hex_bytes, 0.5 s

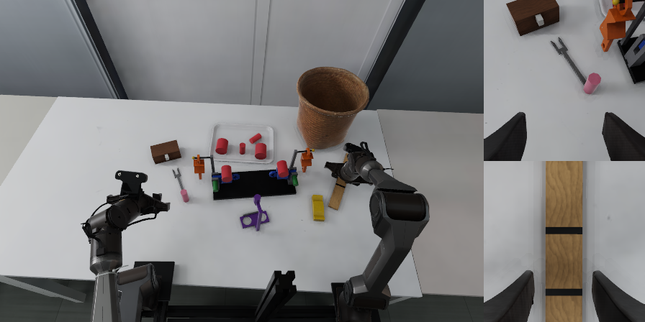R 389 891 531, 15 94 31, 90 0 -43, 48. L -255 741 374, 10 74 67, 99 0 -14, 61. Camera 937, 1 83 56, 100 -2 0

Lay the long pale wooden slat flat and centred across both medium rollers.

7FB7FF8E880080080084780080080080080080060A
